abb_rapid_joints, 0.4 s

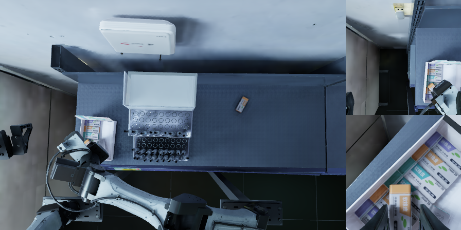R joints 74 145 127 -45 17 29, 217 245 40, 40 33 -85, 65 -76 1, 31. L joints 12 77 97 -83 5 11, 276 355 301, 46 1 -89, 1 -100 0, 98. Camera 266 -53 900, 8 2 -100, 1 -100 -2
T_ROB_R: MoveAbsJ [73.6,144.9,127.0,-45.1,17.1,28.6], vmax, fine, tool0;
T_ROB_R: g_MoveTo 31.0;
T_ROB_L: MoveAbsJ [12.3,76.8,97.4,-83.3,5.2,10.6], vmax, fine, tool0;
T_ROB_L: g_MoveTo 98.1;

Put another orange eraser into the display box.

T_ROB_R: MoveAbsJ [74.0,143.5,130.9,-50.9,17.3,29.0], vmax, fine, tool0;
T_ROB_R: g_MoveTo 31.6;
T_ROB_L: g_MoveTo 98.2;
